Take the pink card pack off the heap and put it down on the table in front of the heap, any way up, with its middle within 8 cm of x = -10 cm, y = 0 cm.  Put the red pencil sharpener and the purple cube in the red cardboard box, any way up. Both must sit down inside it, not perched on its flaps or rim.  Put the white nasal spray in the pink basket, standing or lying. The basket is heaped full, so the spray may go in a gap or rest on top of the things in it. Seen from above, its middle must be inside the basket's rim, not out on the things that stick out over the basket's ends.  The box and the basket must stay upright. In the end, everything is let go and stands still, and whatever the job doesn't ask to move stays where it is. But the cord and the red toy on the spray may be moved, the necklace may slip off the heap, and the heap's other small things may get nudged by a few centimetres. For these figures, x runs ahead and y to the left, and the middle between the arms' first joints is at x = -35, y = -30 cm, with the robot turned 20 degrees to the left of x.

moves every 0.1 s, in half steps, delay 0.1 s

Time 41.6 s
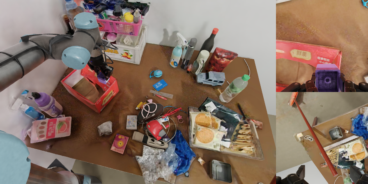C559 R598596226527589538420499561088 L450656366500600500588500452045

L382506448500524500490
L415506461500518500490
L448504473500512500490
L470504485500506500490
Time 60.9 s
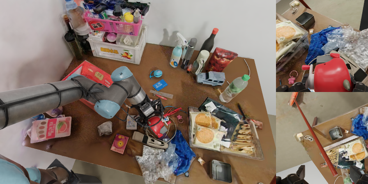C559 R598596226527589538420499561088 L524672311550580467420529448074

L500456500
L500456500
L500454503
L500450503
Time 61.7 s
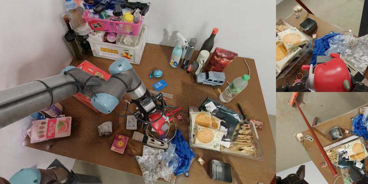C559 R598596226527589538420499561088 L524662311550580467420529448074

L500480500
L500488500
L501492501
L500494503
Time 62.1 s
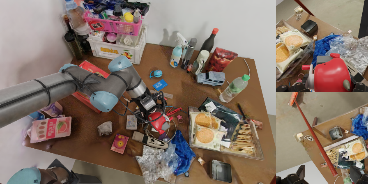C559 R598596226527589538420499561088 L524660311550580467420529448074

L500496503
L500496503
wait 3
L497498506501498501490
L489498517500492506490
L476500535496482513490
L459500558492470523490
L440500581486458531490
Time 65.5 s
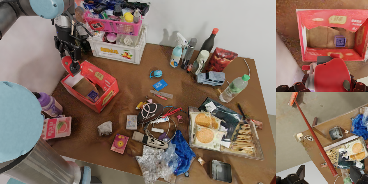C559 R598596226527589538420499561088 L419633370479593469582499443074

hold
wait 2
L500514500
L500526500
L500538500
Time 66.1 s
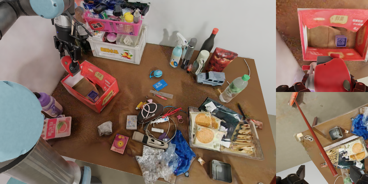C559 R598596226527589538420499561088 L418633371478593469582500443074

L501546499
L501550499
L501552499
L501548499
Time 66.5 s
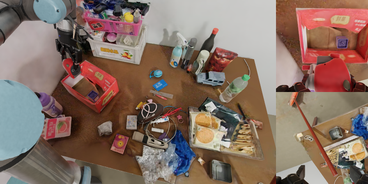C559 R598596226527589538420499561088 L418639371478593469582500443074

L501548499
L501548499
L501550499
L501550499
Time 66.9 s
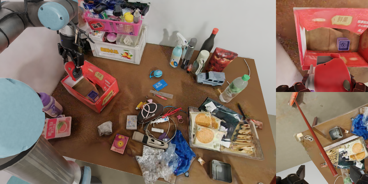C559 R598596226527589538420499561088 L418644371478593469582500443074

L501552499
L501552499
L501548499
L501548499
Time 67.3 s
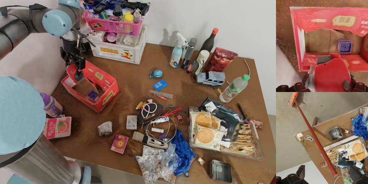C559 R598596226527589538420499561088 L418649371478593469582500443074

L501548499
L501550499
L501550499
L501552499
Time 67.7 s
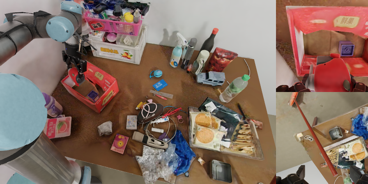C559 R598596226527589538420499561088 L418656371478593469582500443074

L501552499
L501548499
L501548499
L501548499
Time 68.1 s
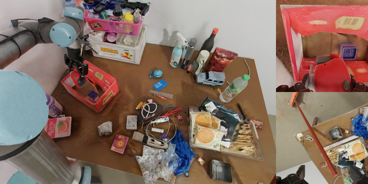C559 R598596226527589538420499561088 L418661371478593469582500443074

L501550499
L501552499
L501550499
L501550499
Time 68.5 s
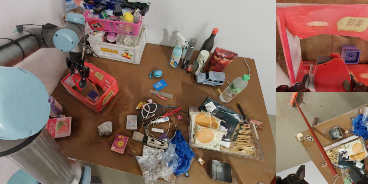C559 R598596226527589538420499561088 L418666371478593469582500443074

L501546499
L501536499
L500534497
L500530497
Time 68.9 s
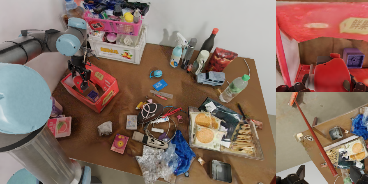C559 R598596226527589538420499561088 L418672371478593469582500443074

L500530497
L501530499
L501528499
L501526499
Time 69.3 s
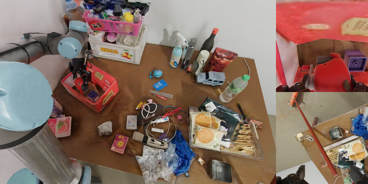C559 R598596226527589538420499561088 L418675371478593469582500443074

L501524499
L501522499
L501520499
L501518499
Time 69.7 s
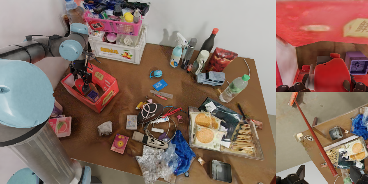C559 R598596226527589538420499561088 L418678371478593469582500443074

L501516499
L501514499
L500514497
L500512497
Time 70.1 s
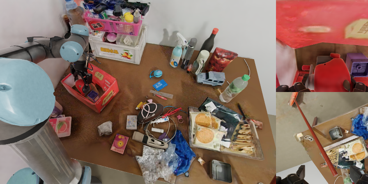C559 R598596226527589538420499561088 L418680371478593469582500443074

L500512497
L501512499
L501510499
L501510499
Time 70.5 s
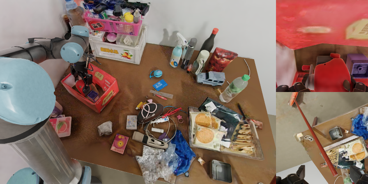C559 R598596226527589538420499561088 L418681371478593469582500443074

L501510499
L501510499
L501510499
L501510499
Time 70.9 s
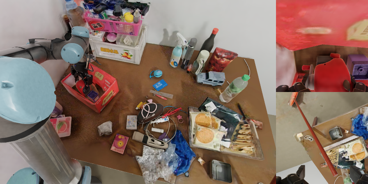C559 R598596226527589538420499561088 L418682371478593469582500443074

L501510499
L500510497
L500508497
L500506497
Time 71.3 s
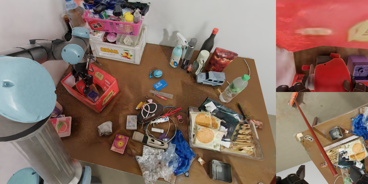C559 R598596226527589538420499561088 L418683371478593469582500443074

L501504499
hold
hold
L501500499500500500514
L501500499500500500513
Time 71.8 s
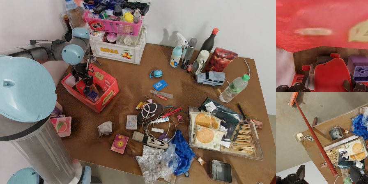C559 R598596226527589538420499561088 L418683371478593469582500443074

L501498499500500500513
L501498499500500500513
L503486503500500500512
L506476506
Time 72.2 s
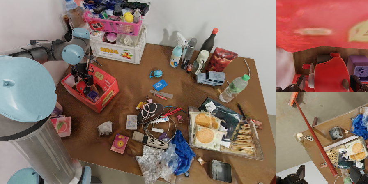C559 R598596226527589538420499561088 L418683371478593469582500443087

L507464510
L510456513
L510452513
L511450514
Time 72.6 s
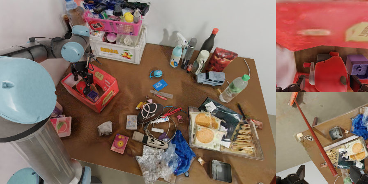C559 R598596226527589538420499561088 L419679372478592469582500443087

L510452513
L509452511
L506450508
L504448507
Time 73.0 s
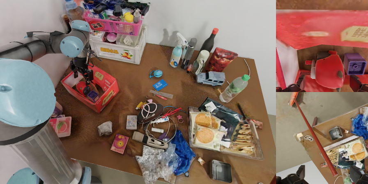C559 R598596226527589538420499561088 L420674373478592469582500443087

L506448506
L504446504
L504446504
L504448504
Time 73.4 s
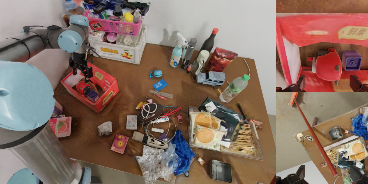C559 R598596226527589538420499561088 L420669373478592469582500443087

L503448503
L503448503
L501448501
L501446501
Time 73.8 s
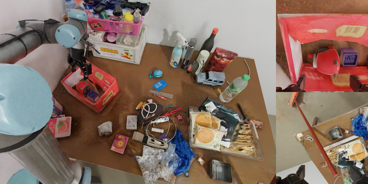C559 R598596226527589538420499561088 L421663374478592469582500443087

L503446500
L503446500
L503446500
L503460500
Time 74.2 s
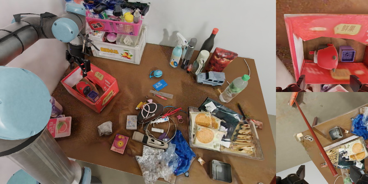C559 R598596226527589538420499561088 L421656374478592469582500443087

L501472501
L500482500
L500488500
L500492500
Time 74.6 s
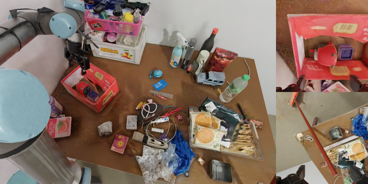C559 R598596226527589538420499561088 L421654374478592469582500443087

L500494500
L500496500
hold
hold
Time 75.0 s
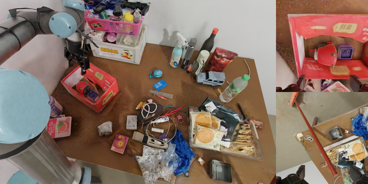C559 R598596226527589538420499561088 L421653374478593469582500443087

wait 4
L514502503500502500500
L550508507501508499500
L605518511503518497500
L673532510503528497500
L740544501506540497500
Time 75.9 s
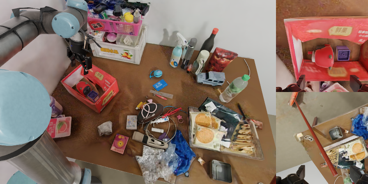C559 R598596226527589538420499561088 L428654375478593471580500439087

L706538499506534497500
L752548479504540496500
L792556452506548494500
L742548455504538496500
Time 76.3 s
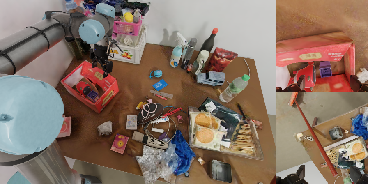C559 R598596226527589538420499561088 L456659374475594477569500427087

L782556422506546494500
L710542435504534496500
L751552400503542494500
L689540417501532496500
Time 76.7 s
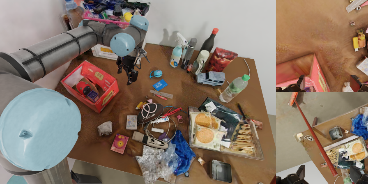C559 R598596226527589538420499561088 L484664367473595482557501418087

L728550380503540494500
L673540401501530496500
L706548366503536494500
L717554338503540494500
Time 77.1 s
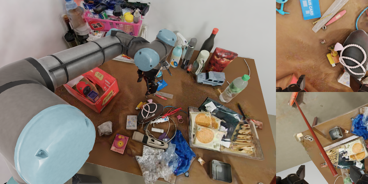C559 R598596226527589538420499561088 L511669354473596488542500409087

L675544363501532496500
L673546351501532496500
L649542358501528496500
L620536379500524497500
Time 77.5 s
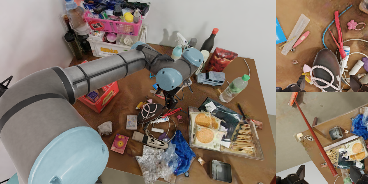C559 R598596226527589538420499561088 L533675337474596492529500404087

L584526412500516497500
L551518446500510497500
L527510470
L513506484
